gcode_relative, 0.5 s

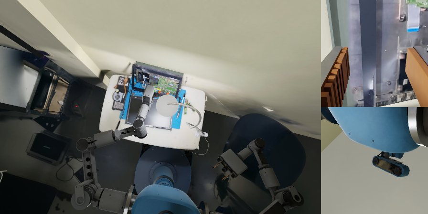R 223 -263 267, -59 72 37, -62 -69 37, 68. L 636 206 241, 87 -4 -49, -49 3 -87, 30. Camera 345 94 1329, 16 3 -99, 21 -98 0

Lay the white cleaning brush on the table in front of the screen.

T1 G91 G1 X10.2 Y55.9 Z-14.8 A14.0 B33.7 C0.5 S68.0
T2 G91 G1 X0.0 Y0.0 Z0.0 A0.0 B0.0 C0.0 S29.4
